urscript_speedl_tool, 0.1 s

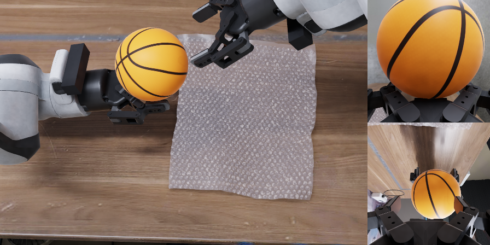R 22 599 507, -73 68 3, -4 -1 -100, 85. L -29 694 489, 97 -25 -5, -6 -3 -100, 85. Camera 883, 0 86 51, 100 0 0

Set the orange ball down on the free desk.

speedl(in_tool([0.043, 0.077, -0.011, -0.02, -0.03, 0.01]), a=5) # right
rq_move(0) # right
speedl(in_tool([-0.018, 0.071, 0.054, 0.00, -0.05, 0.02]), a=5) # left
rq_move(0) # left
